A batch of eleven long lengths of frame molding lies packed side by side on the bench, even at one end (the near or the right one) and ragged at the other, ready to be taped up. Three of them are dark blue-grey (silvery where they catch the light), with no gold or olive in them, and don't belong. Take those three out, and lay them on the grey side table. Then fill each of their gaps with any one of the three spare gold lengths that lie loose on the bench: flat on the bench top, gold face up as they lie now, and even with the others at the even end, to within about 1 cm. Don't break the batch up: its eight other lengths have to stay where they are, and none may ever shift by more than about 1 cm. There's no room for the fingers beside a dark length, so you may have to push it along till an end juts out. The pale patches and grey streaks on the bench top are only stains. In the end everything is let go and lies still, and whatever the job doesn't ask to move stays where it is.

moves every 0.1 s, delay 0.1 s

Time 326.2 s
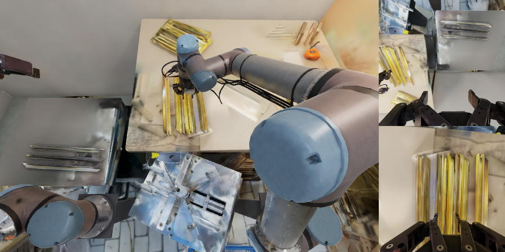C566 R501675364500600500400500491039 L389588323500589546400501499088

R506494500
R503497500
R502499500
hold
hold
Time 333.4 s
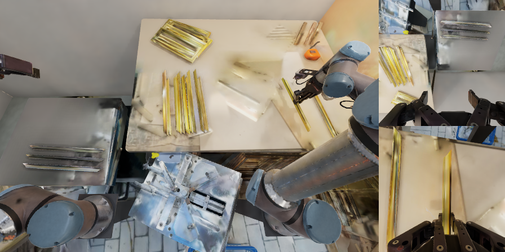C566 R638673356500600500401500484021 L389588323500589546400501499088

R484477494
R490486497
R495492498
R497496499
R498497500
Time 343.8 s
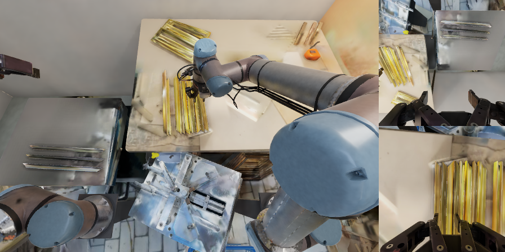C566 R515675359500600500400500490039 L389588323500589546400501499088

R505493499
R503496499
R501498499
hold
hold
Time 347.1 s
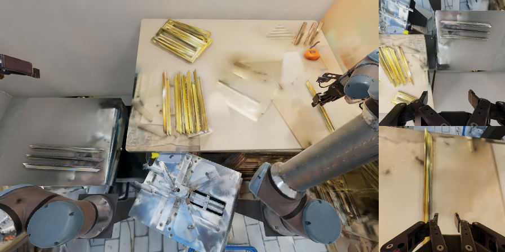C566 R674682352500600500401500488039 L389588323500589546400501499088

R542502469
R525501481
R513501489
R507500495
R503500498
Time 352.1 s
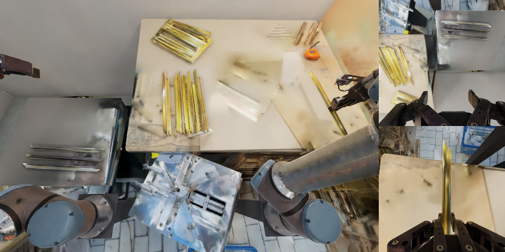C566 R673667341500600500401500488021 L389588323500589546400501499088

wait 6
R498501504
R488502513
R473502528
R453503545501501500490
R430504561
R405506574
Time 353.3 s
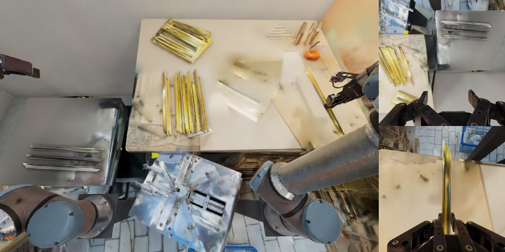C566 R666668348500600500401500488021 L389588323500589546400501499088

R419504561
R399506566501501499490
R378507568
R398506554
R372508555
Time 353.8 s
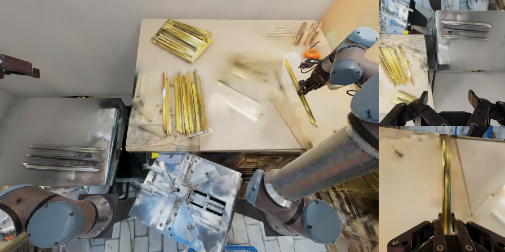C566 R636670369501600500401501489021 L389588323500589546400501499088

R403506539
R374508540501501500490
R402506528
R369509527
R398506518
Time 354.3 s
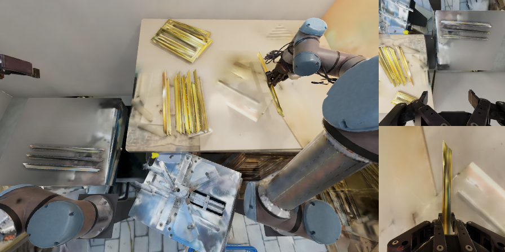C566 R603672382501600501401501490021 L389588323500589546400501499088

R365509514502501500490
R395507509
R363510502
R394507499
R366510489
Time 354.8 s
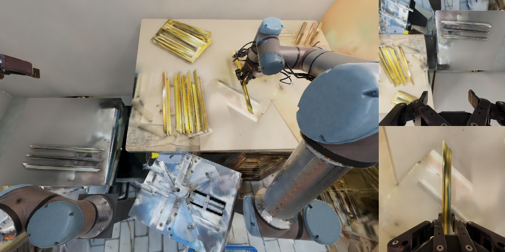C566 R567675386501600503400501491021 L389588323500589546400501499088

R397507489
R373510478501501501490
R357512465
R382510469
R374511459
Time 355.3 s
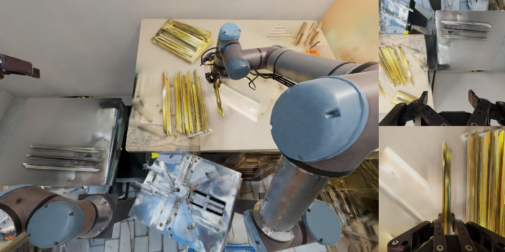C566 R529678380501600503400501491021 L389588323500589546400501499088

R378511453501501501490
R405508461
R410508458
R423507461
R438506467
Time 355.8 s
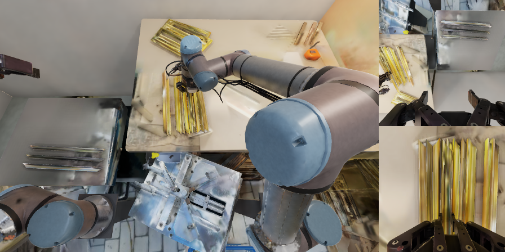C566 R498681369500600504400500492021 L389588323500589546400501499088

R457504477
R474502485
R486501492
R493500496
R497500498
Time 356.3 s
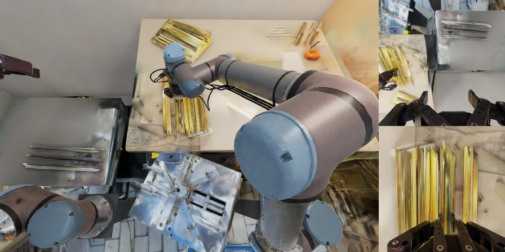C566 R488682363500600504400500492021 L389588323500589546400501499088

hold
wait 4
R495501500
R490501499
R486502499
R484502499
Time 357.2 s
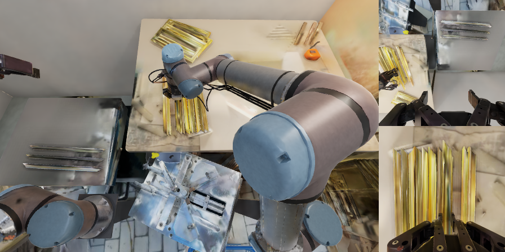C566 R486682363500600504400500492021 L389588323500589546400501499088

R484502499
R485502499
R487502499
R488501499
R489501499
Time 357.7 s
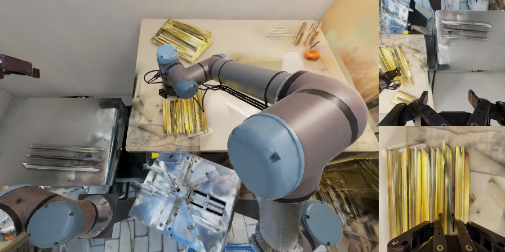C566 R481682362500600504400500492021 L389588323500589546400501499088

R490501499
R493502499
R495503500
R497504500
R499505500
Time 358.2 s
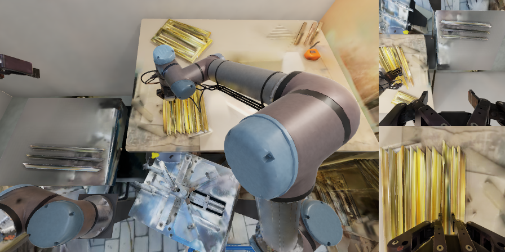C566 R479683362500600504400500492022 L389588323500589546400501499088

R499505500
R500505500
R500505500
R500506500
R500506500
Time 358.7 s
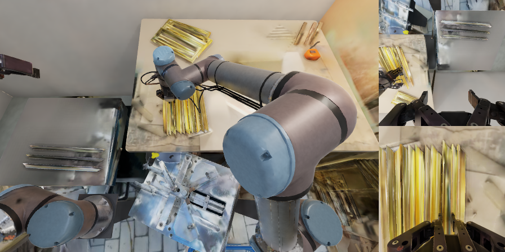C566 R479684362500600504400500492022 L389588323500589546400501499088

R500506500
R500505499
R501504499
R501504499499500500490
R501504499
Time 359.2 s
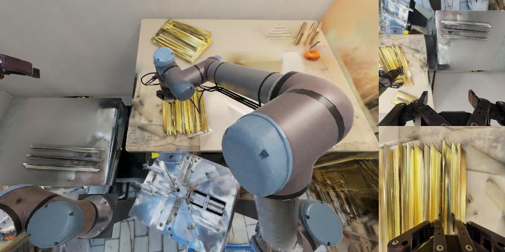C566 R479685362500600504400500492021 L389588323500589546400501499088

R501505500
R500505500498500500490
R500505500
R500504501
R501503501
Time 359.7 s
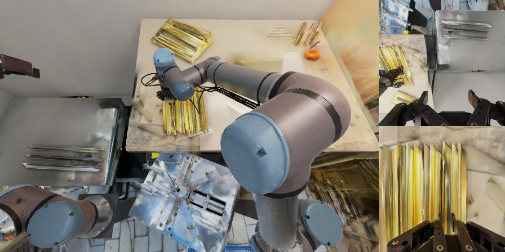C566 R479687362500600503400500492021 L389588323500589546400501499088

R501502501
hold
hold
hold
R500500501499500501518
R500500500499500500518
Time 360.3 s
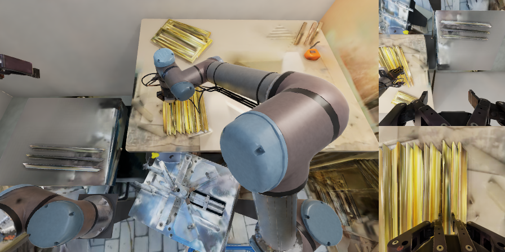C566 R479687362500600502400500492021 L389588323500589546400501499088

R500500500499500500518
R500500500500500500518
R500500500500500500512
hold
hold
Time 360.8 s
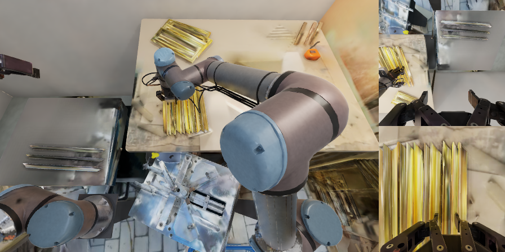C566 R479687362500600502400500492039 L389588323500589546400501499088

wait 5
R500490499499499500500
R500480500498498500500
R499469506
R498458514
R498454519
R498451523
R497448532
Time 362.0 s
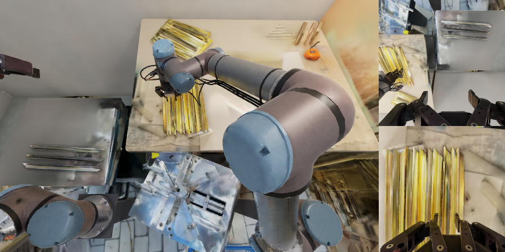C566 R479678365500600500400500491039 L389588323500589546400501499088

R496446540
R495444546
R495446550
R495446552
R495445553
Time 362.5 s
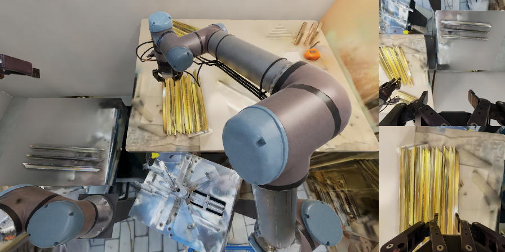C566 R477662378500600500400500490039 L389588323500589546400501499088

R495445554
R495445554
R496459540
R497472527
R499485515
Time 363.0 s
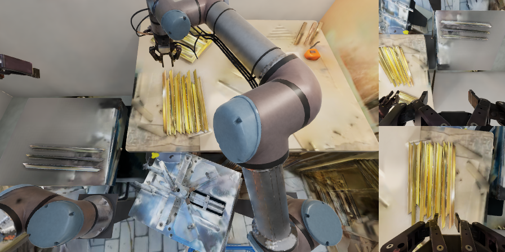C566 R476647393500600500400500490039 L389588323500589546400501499088

R500492507
R500497504
R500498502
hold
hold
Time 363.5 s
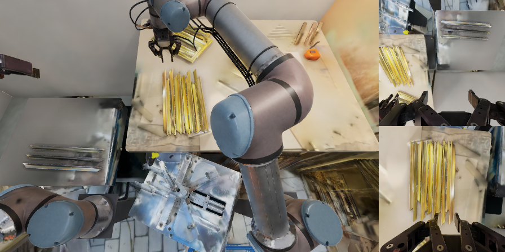C566 R476645395500600500400500490039 L389588323500589546400501499088

hold
hold
hold
hold
hold
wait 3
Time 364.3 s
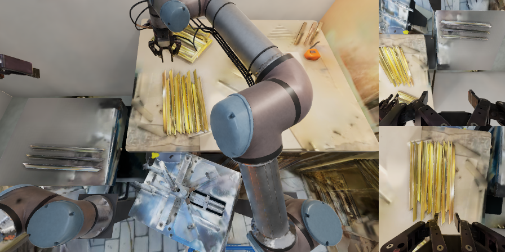C566 R476645395500600500400500490039 L389588323500589546400501499088

hold
hold
hold
hold
hold
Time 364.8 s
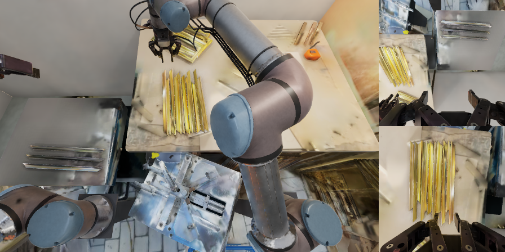C566 R476645395500600500400500490039 L389588323500589546400501499088

done
